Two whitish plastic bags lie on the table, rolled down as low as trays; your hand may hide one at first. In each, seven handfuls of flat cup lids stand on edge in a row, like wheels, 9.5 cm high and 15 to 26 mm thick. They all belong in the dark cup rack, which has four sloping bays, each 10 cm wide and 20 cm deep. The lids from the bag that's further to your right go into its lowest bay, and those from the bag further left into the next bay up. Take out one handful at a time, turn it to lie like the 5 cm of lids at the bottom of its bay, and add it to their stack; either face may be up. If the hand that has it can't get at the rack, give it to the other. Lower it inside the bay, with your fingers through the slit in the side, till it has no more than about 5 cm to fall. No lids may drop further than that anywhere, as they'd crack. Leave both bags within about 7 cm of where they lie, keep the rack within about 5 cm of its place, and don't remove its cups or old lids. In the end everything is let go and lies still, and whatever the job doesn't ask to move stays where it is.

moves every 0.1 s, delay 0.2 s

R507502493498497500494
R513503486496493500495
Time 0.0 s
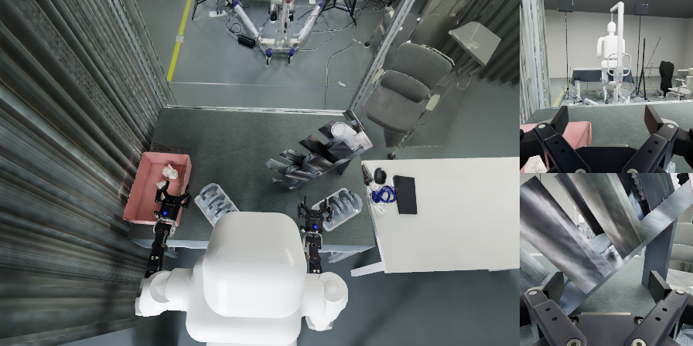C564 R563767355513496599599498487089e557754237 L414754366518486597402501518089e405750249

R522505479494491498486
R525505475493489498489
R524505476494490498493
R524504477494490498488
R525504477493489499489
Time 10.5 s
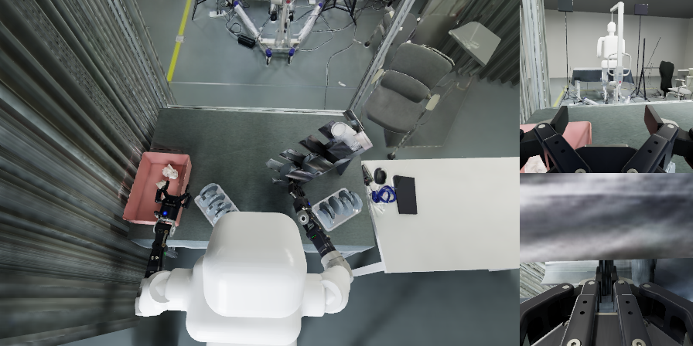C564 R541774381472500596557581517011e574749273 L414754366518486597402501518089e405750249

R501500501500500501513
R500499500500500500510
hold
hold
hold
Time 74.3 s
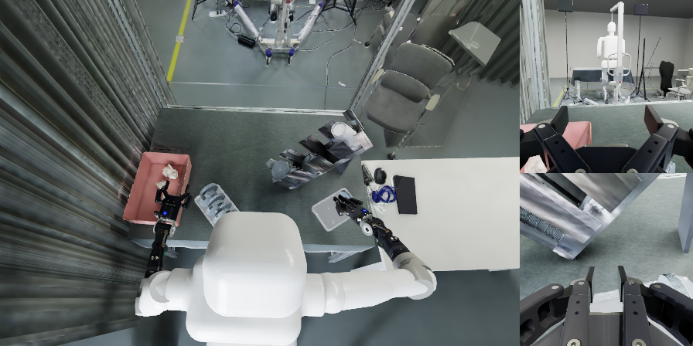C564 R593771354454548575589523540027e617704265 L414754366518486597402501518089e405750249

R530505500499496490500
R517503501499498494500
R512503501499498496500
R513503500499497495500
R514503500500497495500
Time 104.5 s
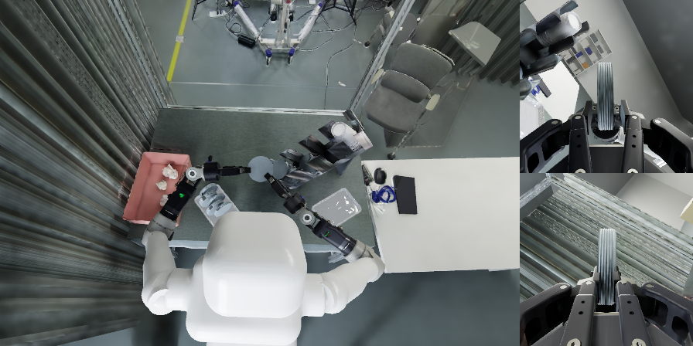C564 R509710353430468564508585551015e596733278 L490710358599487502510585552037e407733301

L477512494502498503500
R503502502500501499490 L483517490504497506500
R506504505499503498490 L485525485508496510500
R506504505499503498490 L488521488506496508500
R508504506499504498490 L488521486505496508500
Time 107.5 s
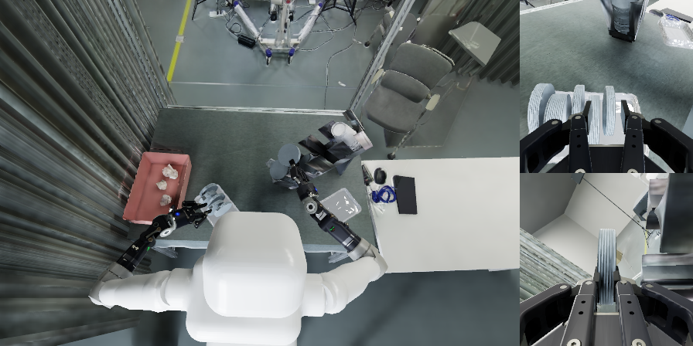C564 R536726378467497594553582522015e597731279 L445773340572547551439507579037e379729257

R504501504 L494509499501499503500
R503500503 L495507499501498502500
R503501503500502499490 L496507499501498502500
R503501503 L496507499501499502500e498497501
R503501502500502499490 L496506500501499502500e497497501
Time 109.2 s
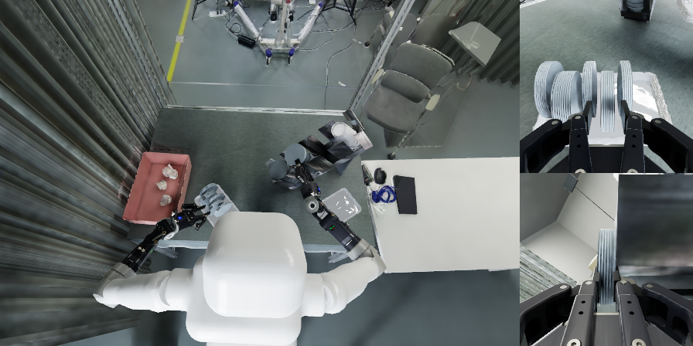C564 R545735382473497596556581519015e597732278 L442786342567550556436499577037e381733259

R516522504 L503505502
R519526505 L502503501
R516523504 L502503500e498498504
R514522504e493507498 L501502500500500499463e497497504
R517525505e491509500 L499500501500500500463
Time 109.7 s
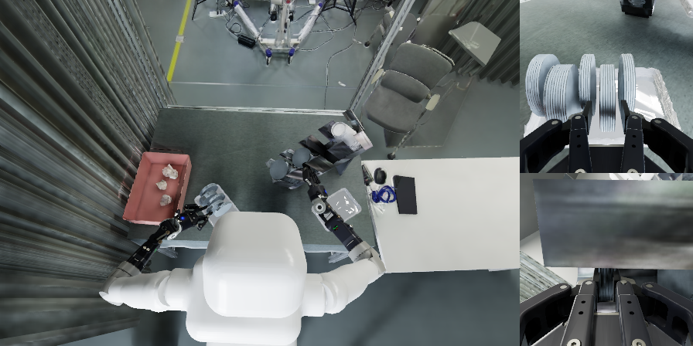C564 R554747385473498596557580518015e596733277 L444789342567549556436500577037e383735260

R514520503 L499500500500500500476
R507510502 L500500500500500500486
R502503501500500501514 L500500500500500500486
R500501500500501501514 L500500500500500500486
R500500500500500500510
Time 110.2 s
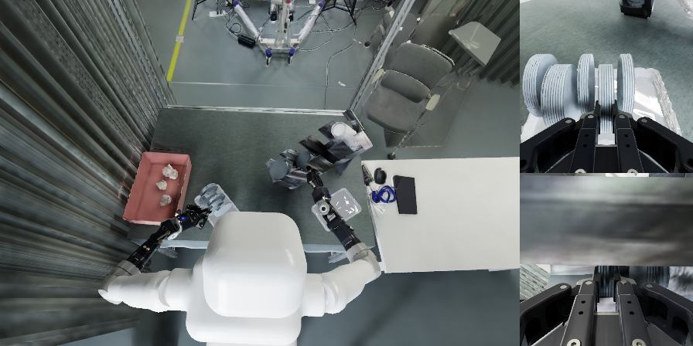C564 R559755386473498596557581517017e594735277 L444789343567549556436500577015e383734261

hold
hold
hold
hold
R501500496 L500495500
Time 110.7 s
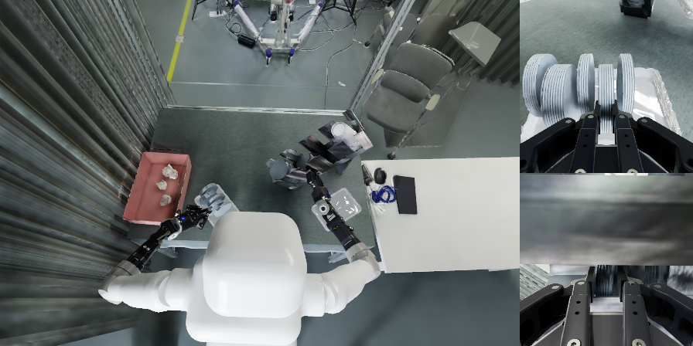C564 R559755386473498596556581518027e594735276 L444789343567549556436500577015e382734261

R502500493 L500489500
R504500488 L500477500
R506500485 L499468500
R507502484 L499465500
R506501484 L503465501498502497490
R504500483 L507465503496503494490
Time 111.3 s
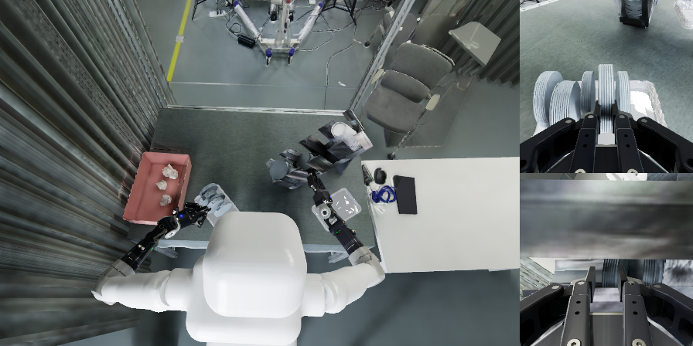C564 R560754380473498596557581518027e597734272 L444777343567549555436500577015e379730261

R504500482 L507465506496503494490
R495494483501497502500 L509465506495504492490
R487487484501494504500 L512465507493504490490
R487487487501495503500 L510472507495503492490
R482484487502494503500 L512468507494504491490
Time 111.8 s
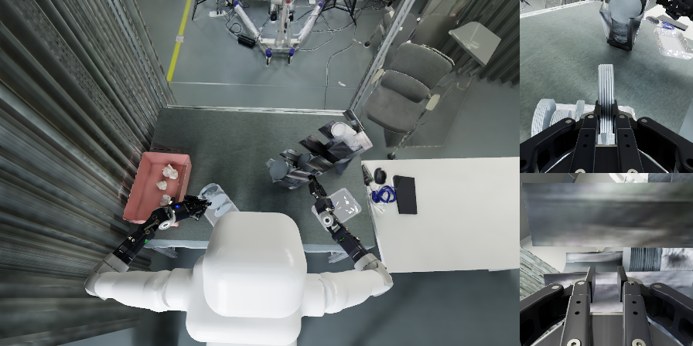C564 R558751372469496595553582521027e601732266 L449760344577545545442519579015e376724266

R475478485502491505500 L515462507491506488490e499491522
R472476484502490505505 L516458509491506487490e500491525
R473477484503491505505 L516459509491506487490
R472477484502491505500 L519460509491506487490
R472477484502490505500 L522462509491506487490
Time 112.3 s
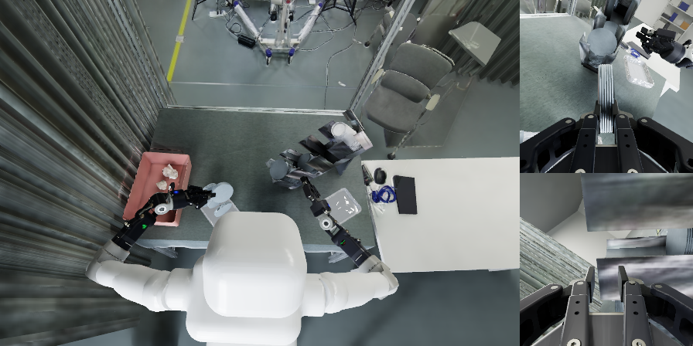C564 R546740365456488589543584532031e603730264 L456741347589534531456544578015e377722276

R473476484502490505500e498503498 L524465509491505487490
R473476485502491505500e497504499 L525467509491505486490
R472476485502491506500 L528469509490506486490
R471476484502490506500 L530471510490506487490
R473476485503491505505 L531476510491506487490
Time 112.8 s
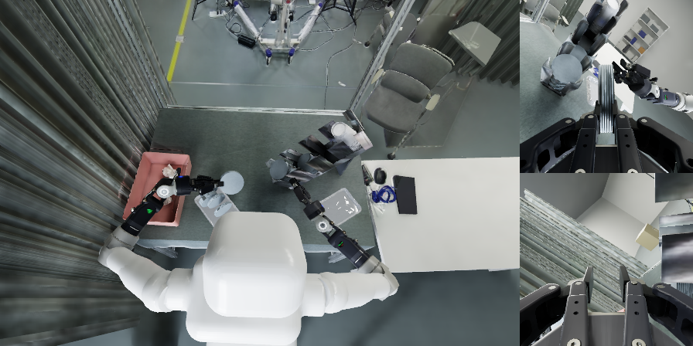C564 R532728357442480579529586542031e603730264 L468723351597516516477567571015e384723288

R474478486503492505505 L531480509492505487490
R482485491502494504500 L523487506494503491490
R486489493501495503500 L521490505495503493490
R488489493501496502500 L521492505495503493490
R488490494501496502500 L521493504495503494490
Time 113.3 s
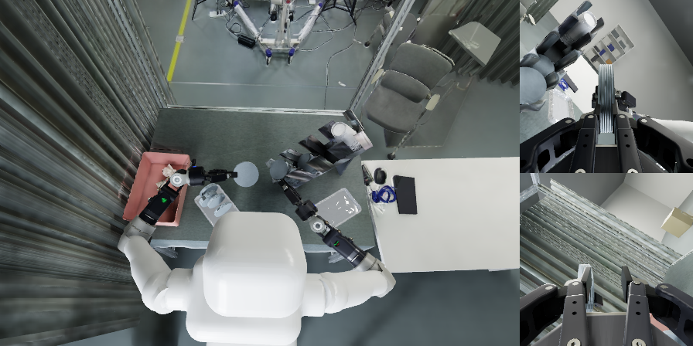C564 R522719351434473570516586549036e601731267 L481714355600499508496579561015e394727298

R491492495500497502500 L516495504496503495490
R493494496 L513495503497502496490
R493495497500498501500 L511496502498502496490
R494495497501498501500 L509497502499501497490
R495495497501498501500 L508498501499501498490
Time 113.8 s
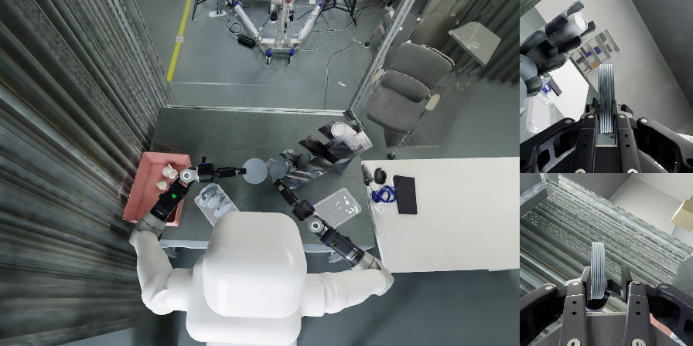C564 R517715349432471567512586550036e600732268 L488711357599491504505583555015e401729302

R495496497 L507498501498501498490
R495496497500498501500 L507498502498501497490
R495496497 L508498502499501497490
R496497498500499501500 L506498500
R497498499 L503499499
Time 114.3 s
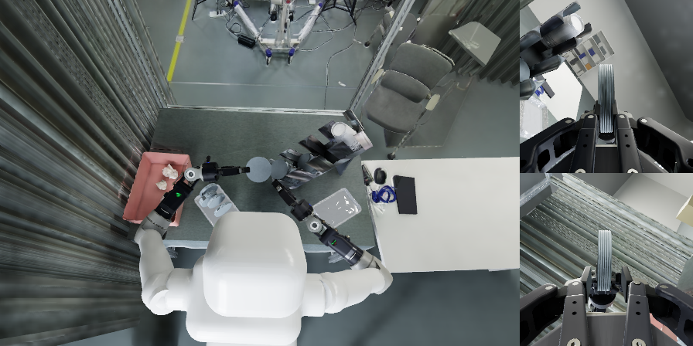C564 R515713348430469565510585551036e600732269 L492711358599487504509584553015e404730303

hold
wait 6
R497499504
R493497507
R488495511
R484493514
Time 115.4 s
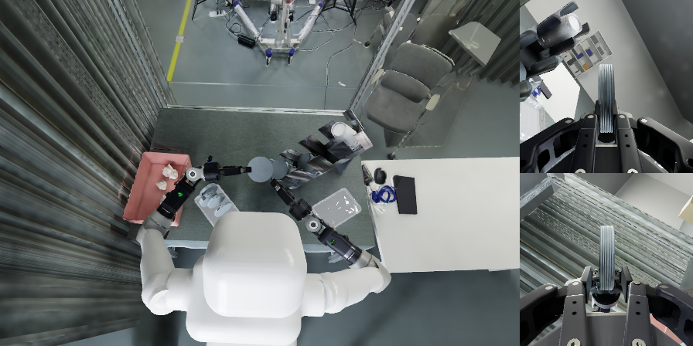C564 R513712349430469564509586551036e598733271 L493710358599487503510584553015e405730304

R488494511
R494496506
R498500502500500500463
R500500501500500500463
R500501501500500500476
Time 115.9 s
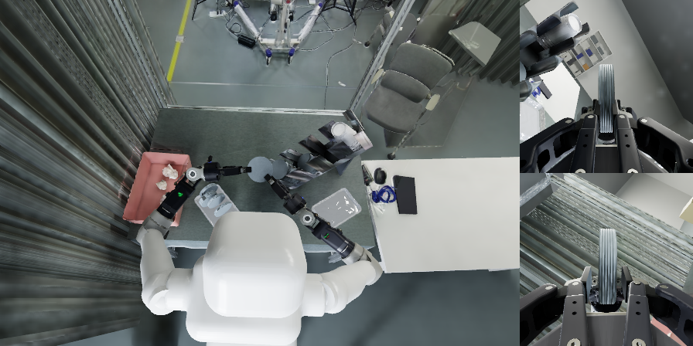C564 R509710353430469564509585551024e594735276 L493710358599487503510584553015e405730304

R500500500500500500485
R500500500500500500485
R500500500500500500485
L500500500499500500524
L500500500499500500524
L500500500500500500519
L500500500500500500505
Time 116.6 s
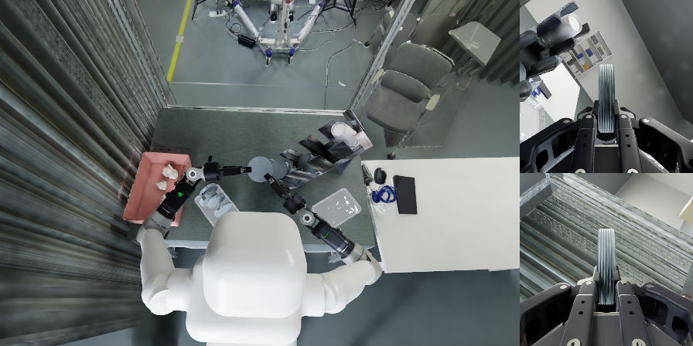C564 R509710353430469564509586551015e594735276 L493710358599487503510585553033e405730304

hold
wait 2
L492501500
L485502500
L474508499502499503500
L468514497504498505500
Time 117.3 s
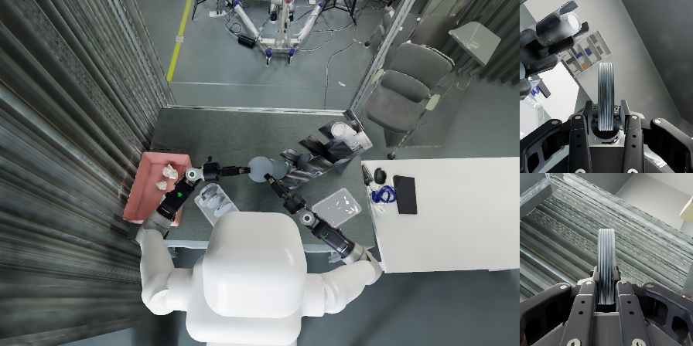C564 R509710353430469564509586551015e594735276 L490711358599487502510585552037e404730302

L476511498503498504500
R504502503500501499490 L483518496505496507500
R507504506499503498490 L484527492509495511500
R506503505499503498490 L488520494505497507500
R508504506499504498490 L488519494506496507500
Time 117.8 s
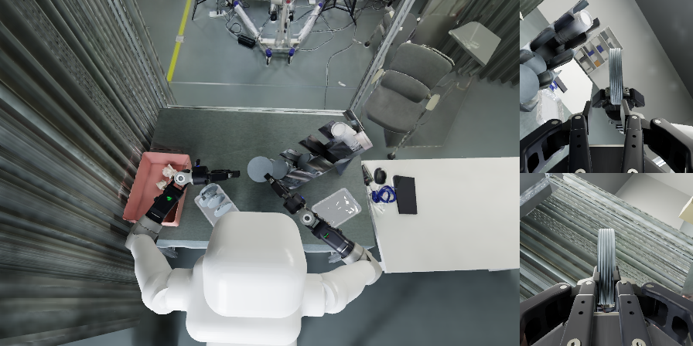C564 R509711354431470566511586550015e594735276 L479720355600499507497579561037e396729297

R512506509499506497490 L485525493509495511500
R510505507499504498490 L488519494505497508500
R512507510499505497490 L488518494506496508500e494504485
R517510514498508495490 L485526492509495511500e491505480
R513507510498507496490 L489520494505497507500
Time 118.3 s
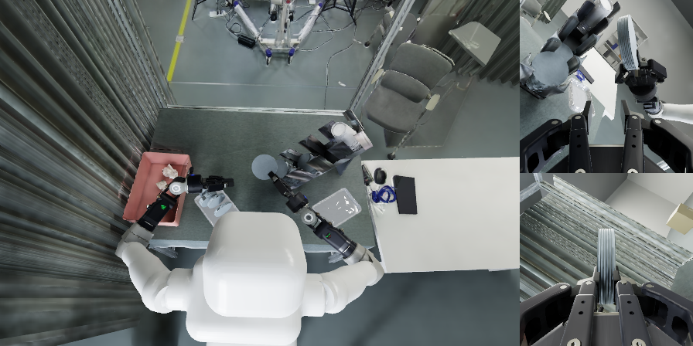C564 R513713357435474571517586548015e595734275 L474731352598512514482569570037e390730289

R512506510498506496490 L488519494506497507500
R516508513498508495490 L485525493510495511500
R513506510499506497490 L488519494505496508500
R512506511499506497490 L489519493505496507500
R517509515498508495490 L485526493509495511500
